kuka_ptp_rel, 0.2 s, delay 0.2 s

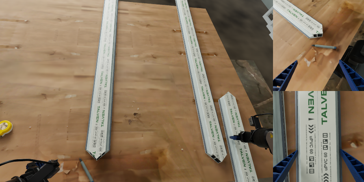R joints -21 -86 10 -78 98 -69 95, 410 -548 34, 34 -5 -94, -15 -99 0, 100. L joints 29 68 54 -115 -63 -85 -41, 270 370 152, 41 -53 -74, -79 -61 0, 100. Camera 145 203 941, 53 -18 -83, -9 -98 15

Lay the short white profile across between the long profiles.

R: PTP_REL {A1 -0.02, A2 -1.23, A3 1.52, A4 -0.23, A5 -1.39, A6 1.25, A7 0.17}
R: GRIP(101.0)
L: GRIP(100.8)
